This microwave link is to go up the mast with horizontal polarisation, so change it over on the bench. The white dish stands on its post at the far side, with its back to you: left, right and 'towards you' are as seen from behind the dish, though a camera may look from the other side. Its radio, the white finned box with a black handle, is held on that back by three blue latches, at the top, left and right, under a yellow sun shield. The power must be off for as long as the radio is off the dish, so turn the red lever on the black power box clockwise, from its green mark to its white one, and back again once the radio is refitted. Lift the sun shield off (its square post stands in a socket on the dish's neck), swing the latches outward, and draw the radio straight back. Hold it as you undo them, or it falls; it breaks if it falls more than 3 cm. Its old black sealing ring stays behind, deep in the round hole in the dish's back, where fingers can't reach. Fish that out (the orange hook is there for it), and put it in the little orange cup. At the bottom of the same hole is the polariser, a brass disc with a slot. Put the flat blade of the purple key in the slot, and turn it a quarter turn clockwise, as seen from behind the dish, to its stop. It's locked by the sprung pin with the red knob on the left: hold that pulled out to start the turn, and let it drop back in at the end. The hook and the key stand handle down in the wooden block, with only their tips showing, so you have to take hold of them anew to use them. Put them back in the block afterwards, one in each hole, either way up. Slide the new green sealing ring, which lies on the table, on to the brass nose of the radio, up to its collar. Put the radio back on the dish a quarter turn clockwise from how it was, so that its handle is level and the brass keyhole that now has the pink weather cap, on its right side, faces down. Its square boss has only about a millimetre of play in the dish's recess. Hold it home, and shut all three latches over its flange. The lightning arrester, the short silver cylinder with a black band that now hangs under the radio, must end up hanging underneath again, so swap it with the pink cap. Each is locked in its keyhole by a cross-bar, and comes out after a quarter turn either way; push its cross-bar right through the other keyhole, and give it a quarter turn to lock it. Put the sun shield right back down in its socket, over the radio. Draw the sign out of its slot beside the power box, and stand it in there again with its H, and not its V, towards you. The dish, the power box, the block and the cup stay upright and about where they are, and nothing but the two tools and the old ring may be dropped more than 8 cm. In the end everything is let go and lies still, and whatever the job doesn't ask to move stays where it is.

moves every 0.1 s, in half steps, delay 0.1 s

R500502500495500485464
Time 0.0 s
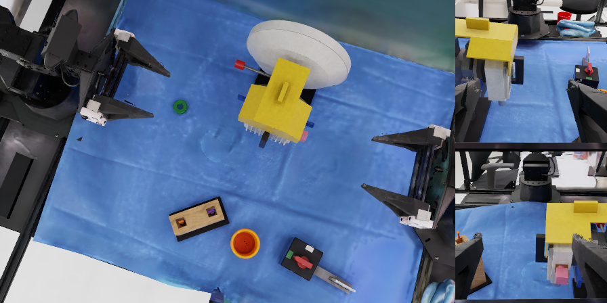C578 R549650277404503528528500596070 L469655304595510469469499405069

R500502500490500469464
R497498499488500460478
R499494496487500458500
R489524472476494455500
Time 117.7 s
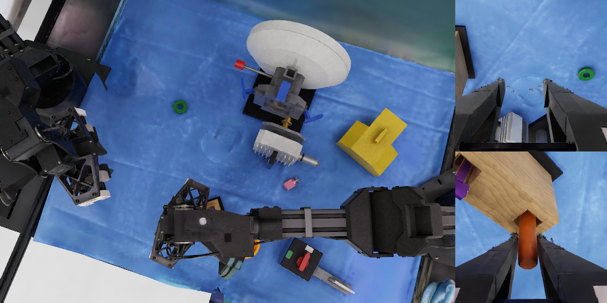C578 R471699256485599506457499410013 L441677280517598506466500594030

R503508503
R504504501
R505504503
R504498501
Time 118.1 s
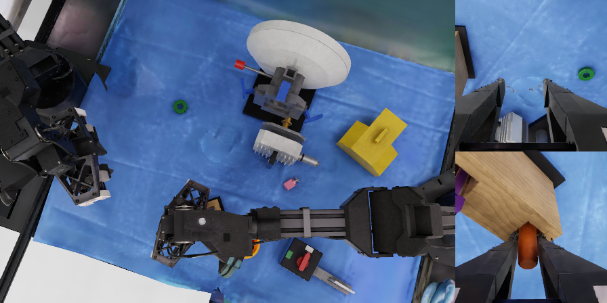C578 R471703256486599506457499410013 L441677280517598506466500594030

R504494501
R505494503
R505494503
R505494503
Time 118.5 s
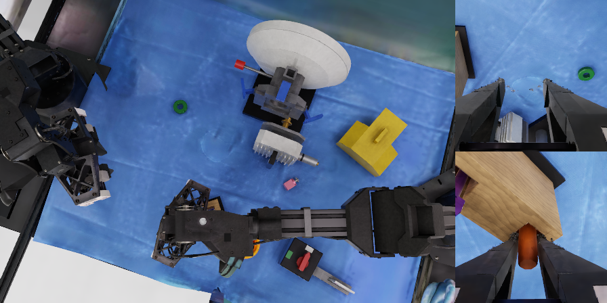C578 R471703256485599506457499410013 L441677280517598506466500594030

R504494501
R504494501
R503496501
R500494500
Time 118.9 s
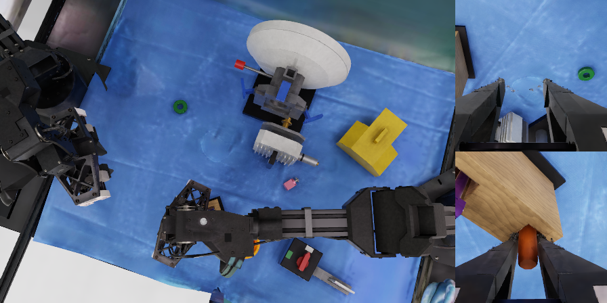C578 R472703256485599506457499410013 L441677280517598506466500594030

R501494502
R499494503
R499496498
R499496498
hold
R499496498
R498496501
hold
R498496501500500500524
R500500500500500500524
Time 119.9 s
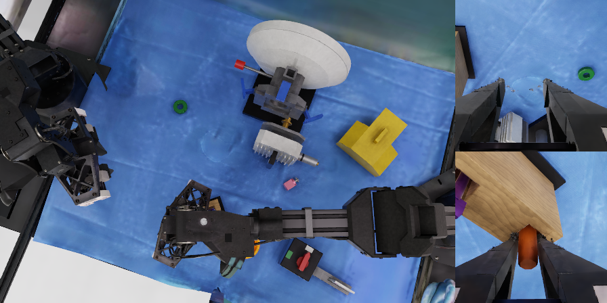C578 R472702256486599506457499410017 L441677280517598506466500594030

R499500498500500500518
hold
R506470498
R511434496
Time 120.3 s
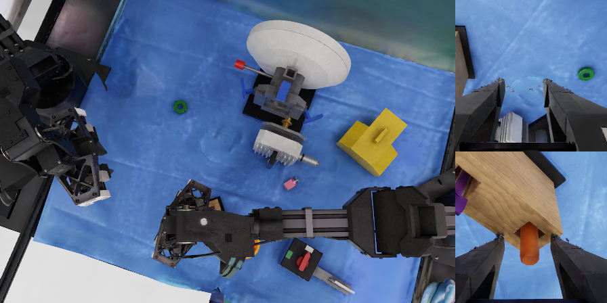C578 R472701256486599506457500410035 L441677280517598506466500594030

R522428491504534501500
R530436482509566503500
R537456472514586506500
R542468466518594509500
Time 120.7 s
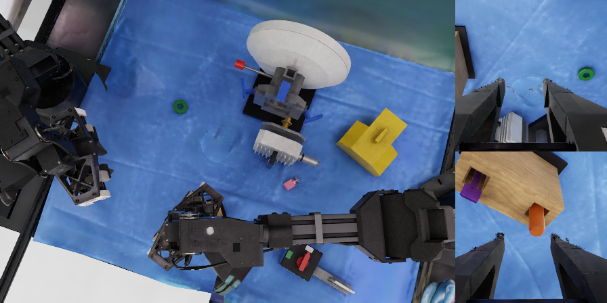C578 R476690254488598516427502431035 L441677280517598506466500594030

R544474467519596515500
R547476475521596519500
R545472477522596524500
R546474479523594528500
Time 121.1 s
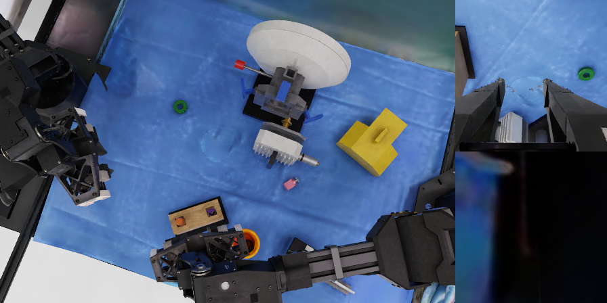C578 R484685248491593535401495489035 L441677280517598506466500594030

R543472478524590537500
R542474481526588542500
R543474478528586548500 L543514478503498503500
R544474480529584552500 L589526457506494506500
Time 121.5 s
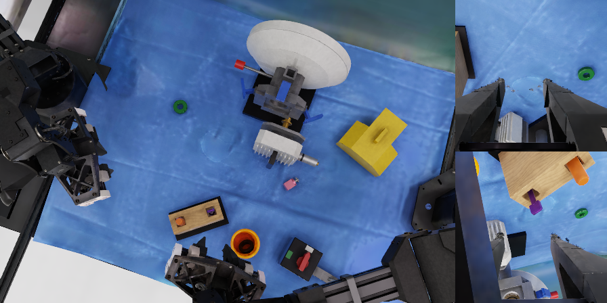C578 R491679244493584553416466543035 L443678279516598507467499594030

R542474481529578558500 L621534445506494505500
R540472481528574563500 L631532443
R540472479527570567500 L630532441
R540472481528566571500 L630530441495502497500
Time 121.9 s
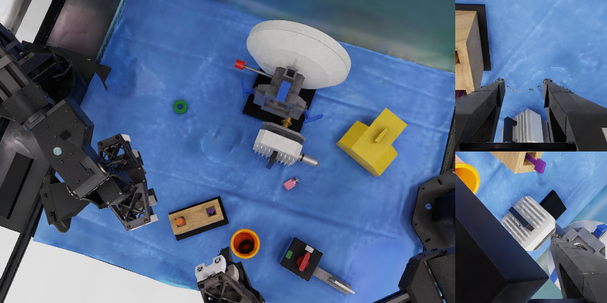C578 R498674239493571570466432565035 L464685269513599511465495593030

R541470483530560577500 L630530441494504495500
R540472481529556581500 L630528441491506492500
R538470480528550583500 L587514463492504494500
R538470480527546586500 L541498483494500495500
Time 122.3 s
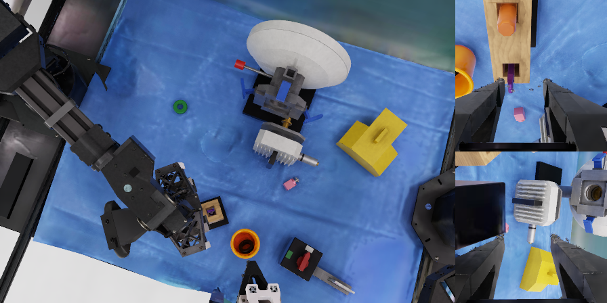C578 R505669235489554584529421554035 L484692260515599507468498595030

R538470482528538590500 L515488495
R538470482527534592500 L508484498
R538470480525526595500 L506486498
R537472478523522595500 L506486498
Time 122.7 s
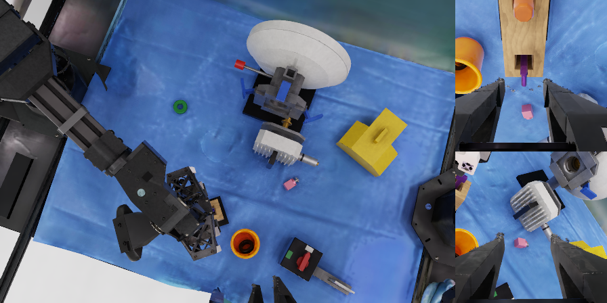C578 R511664231485536592575444534035 L485692259515599507468498595030

R535472479524514597500 L506486500
R536472480522510598500 L502490499
R523484487517504560500 L503492501
R511492496512500524500 L502492499
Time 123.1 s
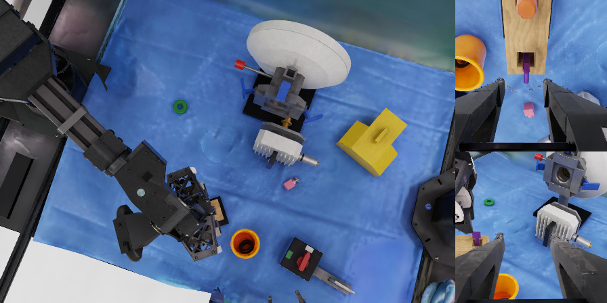C578 R518659226478513597597499523035 L485692259516598506468499595030

R501500504508500504500 L503496501
R500502506506502500500
R499502504506500500500
R499502504
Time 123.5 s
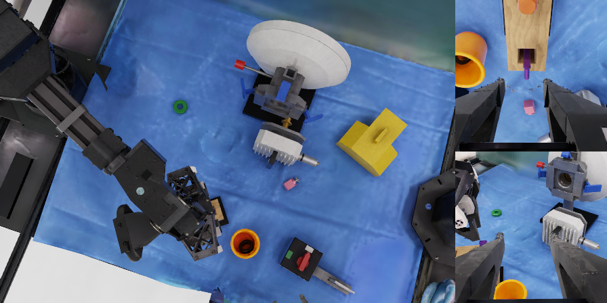C578 R518658226477510597597501523035 L486691259517598506467500595030

R499504503
R497504503
R499504503
R499506503
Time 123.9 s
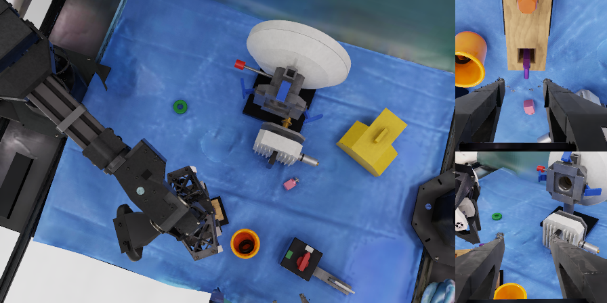C578 R518658226477509597597501523035 L486691259517598506467500595030

R499504503
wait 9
L503518501
L504530505
L504538505
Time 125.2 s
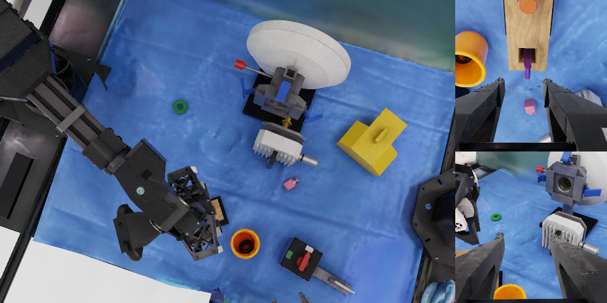C578 R518658227477508597597501523035 L486691259517598505468500595030

L504538505
L502536506
L502532506
L500530506
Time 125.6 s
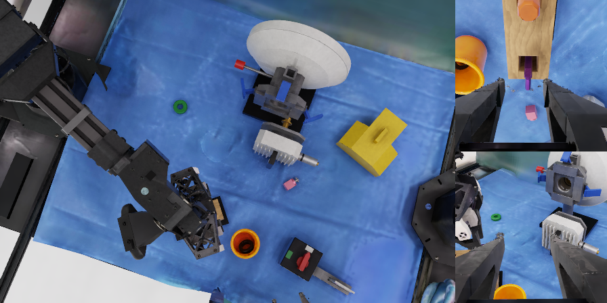C578 R518658227477508597597501523035 L487696259518598505468501595030

L502530506
L502530506
L499526504
L497522505
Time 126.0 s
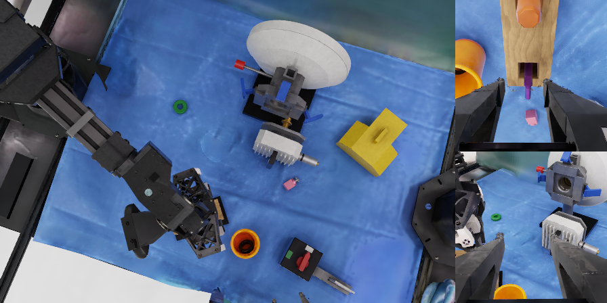C578 R518658227477508597597501523035 L487699259518598505468501595030

L498516507
L499514504
L499512504
L498514507
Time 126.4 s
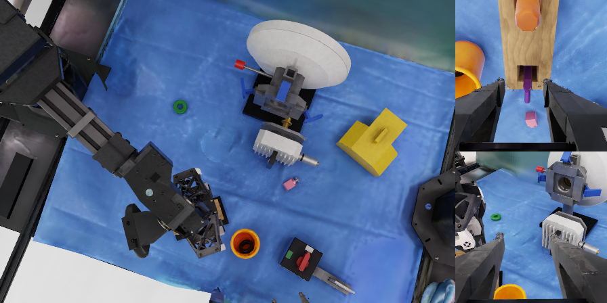C578 R518658227477508597597501523035 L487700260517598505468501595030

L499508503
L499506503
hold
hold
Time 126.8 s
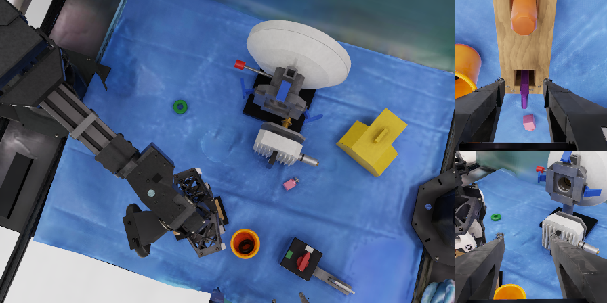C578 R518658227477508597597501523035 L487701260517598506468500595030

hold
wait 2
L501500497500502500471
L500498500500502500471
L500498500500502500485
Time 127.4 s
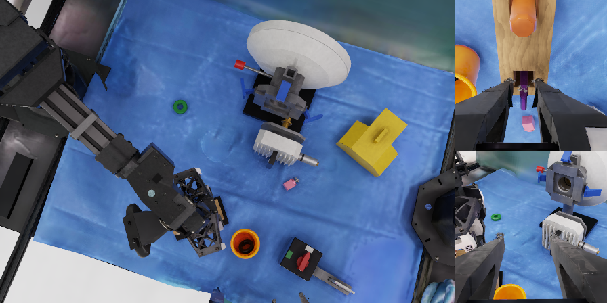C578 R518658227477508597597501523035 L487701260516598506468500595006

L500500500500502500495
L502498499500502500495
L502498499500500500495
L500470500
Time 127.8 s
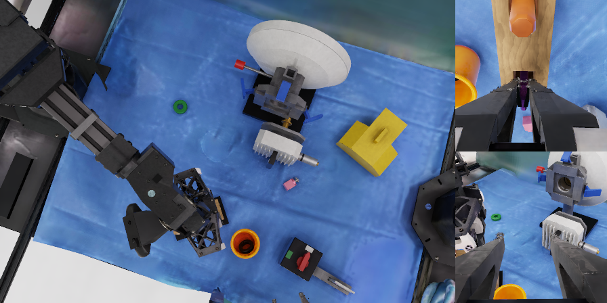C578 R518658227477508597597501523035 L487701260516598506468499595006

L500442500
L501420497
L503408497
L503406495
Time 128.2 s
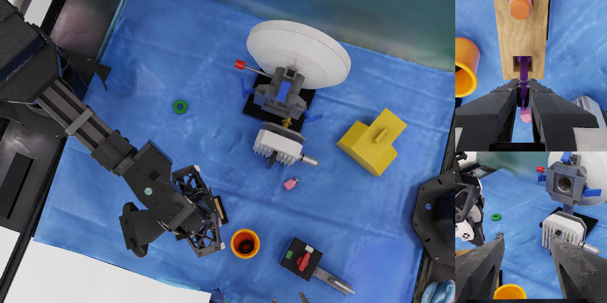C578 R518658227477508597597501523035 L487694261515599507468498595006

L503406495
L503396497
L503386497493498498495
L513408507471480509495
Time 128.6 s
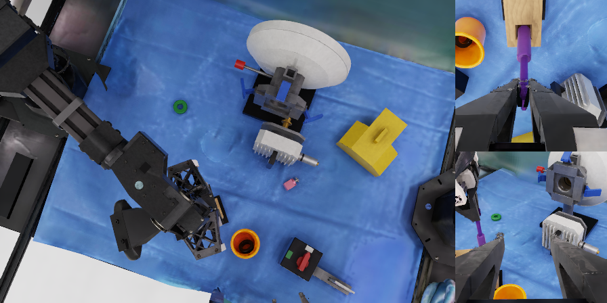C578 R518658227477508597597501523035 L487677260515599507468498595006

L522436516451462517495
L532458528441450525495
L534462527437444528495
L527466521436444528495
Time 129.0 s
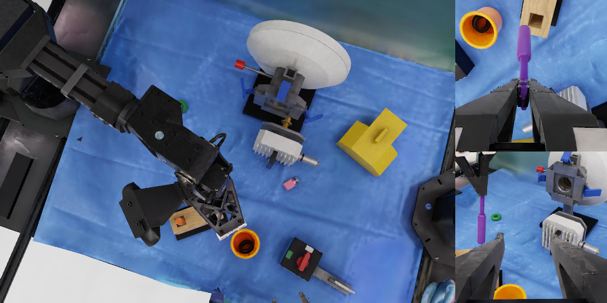C578 R518658227477508597597501523035 L491670264504599483447516583006

L525470519434446531495
L525470519435446533495
L527468521435444533495
L527466521435444535495
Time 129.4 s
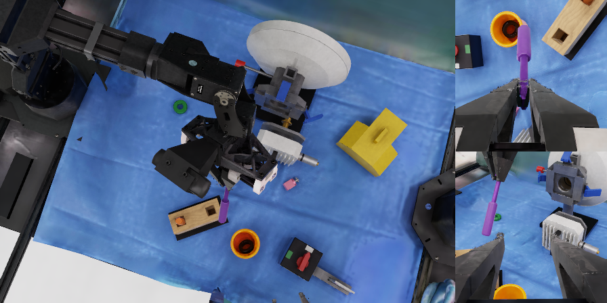C578 R518658227477508597597501523035 L497666270498583444416529546006

L527466519435444535495
R492504530 L527466519434446535495
R487508559504500501500 L529466520434446535495
R481504586 L532464522434446535495
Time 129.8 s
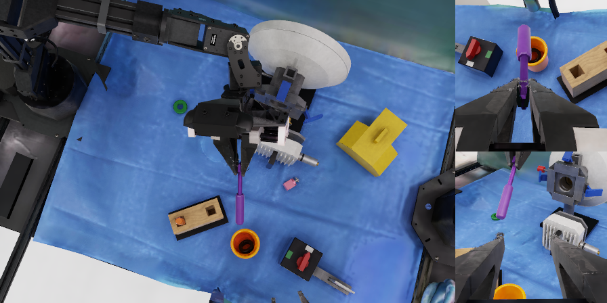C578 R517660228476508597597499524035 L501663274505560420403521510006

R480498596503504503500 L533464525434446535495
R480496596504502505500 L521472514455464524495
R480496592504500505500 L510480505478484511495
R489494560 L501486496490496503495
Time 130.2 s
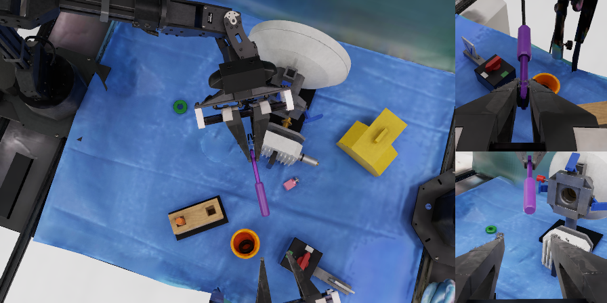C578 R513663246477504597597498523035 L507659278521536409402501478006

R496490528 L498486494
R500488506 L496488493
R503488501 L496490495
R502488499 L497492497
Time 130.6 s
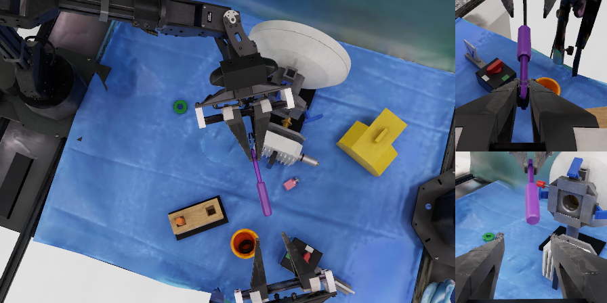C578 R512663249478504597598498522035 L507659278521534408403501477006

R502488499 L499494496
R503490501
R502494499
hold
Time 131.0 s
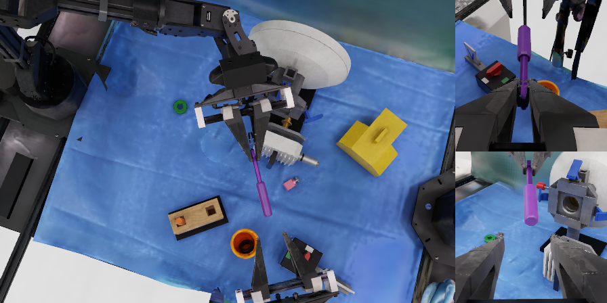C578 R513661249478504597597500522035 L506658278522533408403500477006

hold
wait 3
R496502522
R492500540
R490500543502500499500
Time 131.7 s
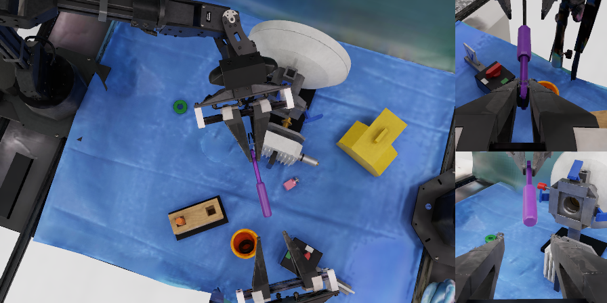C578 R512661251476504597597500524035 L506658278521533408403500477006

R491500545
R493500538
R494500533
R494500529
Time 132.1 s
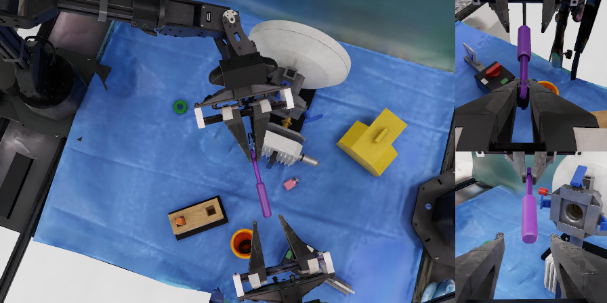C578 R511662257476503597597499524035 L506658278521533408403500477006

R494500527
R495500525
R495500525
R495500525
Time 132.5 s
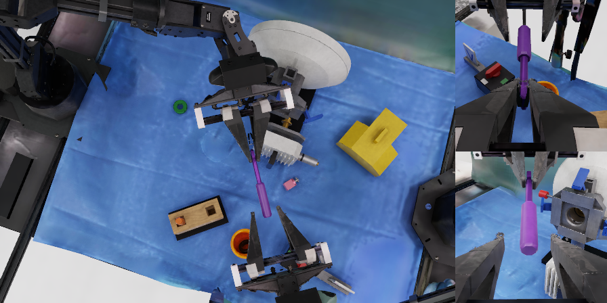C578 R510662260476503597597499524035 L506658278521533408403500477006

R496502520
R497502518
R497500511
R498500507
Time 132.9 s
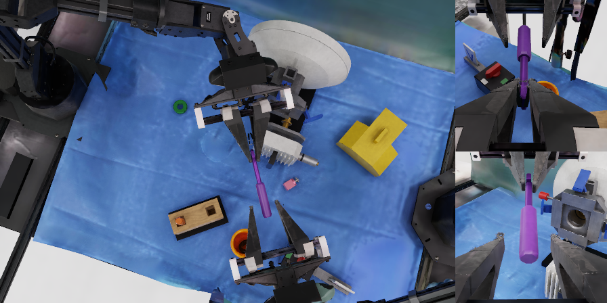C578 R510662262476503597597499524035 L506658278521533408403500477006

R499500509
R500500508
R500500506
hold
hold
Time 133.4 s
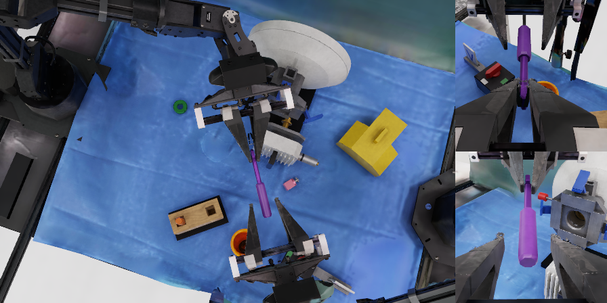C578 R510662263477503597597499523035 L506658278521533408403500477006

hold
hold
R500500500500498500465
R500500500500498500465
R500498500500500500479
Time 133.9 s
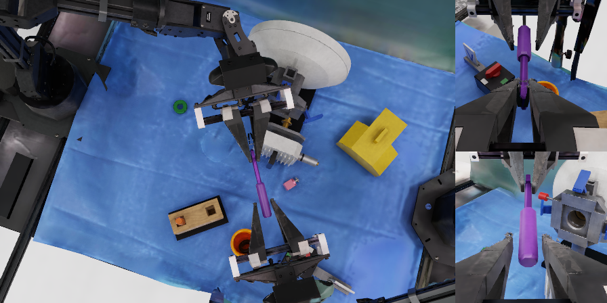C578 R510662263476503597597499524013 L506658278521533408403500478006

R500498500500500500488
R500498500500500500488
R500498500500500500488
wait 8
L500502500500500500533
L500500500500500500533
L500500500500500500524
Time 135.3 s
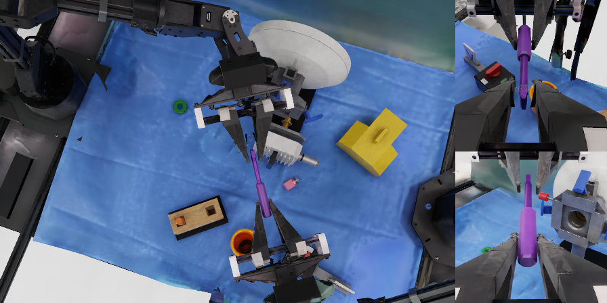C578 R510661263476503597597499524013 L506658278521533408403500478033

L500502500500500500506
L493484531
L485466559
L465486590501474504500
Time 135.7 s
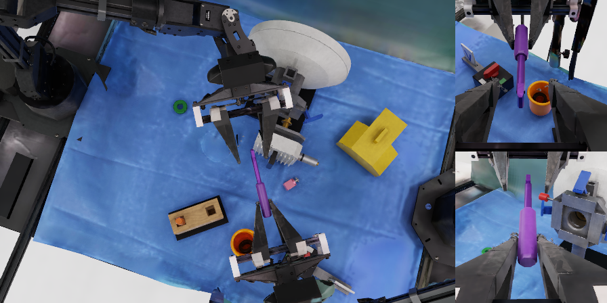C578 R510661263476503597597500524013 L504656281520533408402500479038

L450514608502450506500
R504506526503514470490 L433542607504436505500
R507508550504530438490 L428556604504430505500
R508522565502538420490 L440566609506428505500
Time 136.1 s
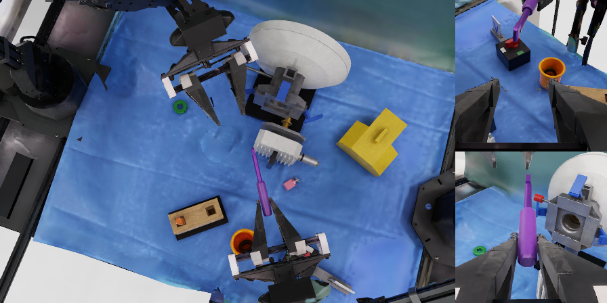C578 R511661266483505599597482517013 L494659299549536421415499447038

R506534567499540415490 L454574615508428506500
R505548557492538413490 L487584619507432510500
R505554549487536412490 L514588619507438515500
R507562542483532411490 L541590617508444519500
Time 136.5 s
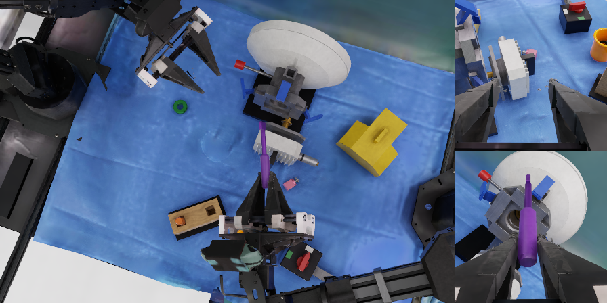C578 R512666277512510599573432498013 L489670319576541449444502417038

R506564540477530413490 L554592613509450522500
R505566536469528413490 L538566574505470517500
R504566534465528415490 L520532536502488508500
R509558541471526434490 L509514514
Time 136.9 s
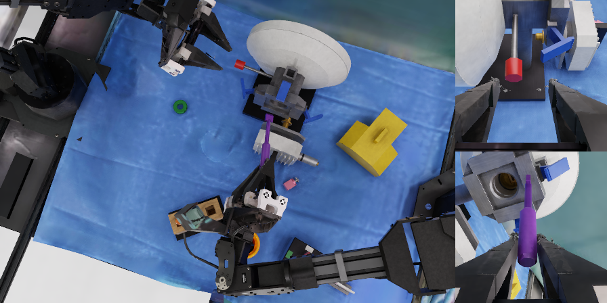C578 R513676283536513592524403505013 L495680332580550467462500408038

R510550547478524450490 L505508509
R514534550494520473490 L504508507
R515524554505516488490 L504506507
R512516546507508496490 L504506507
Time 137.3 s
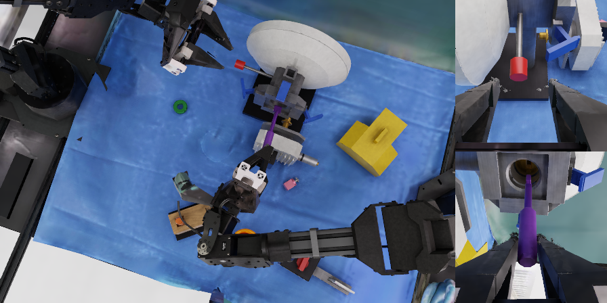C578 R515682292550511586503401511013 L496681333580550467462500407038

R512512538506504498490 L501504504
R511510530
R511508530
R508502520
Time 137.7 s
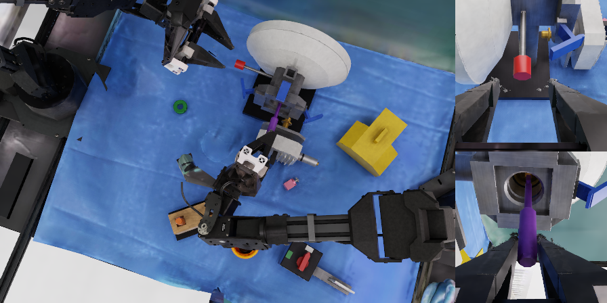C578 R517684298551508585502400509013 L496682333580550467462500407038

R505498511
R505494503
R502494499
R502494499
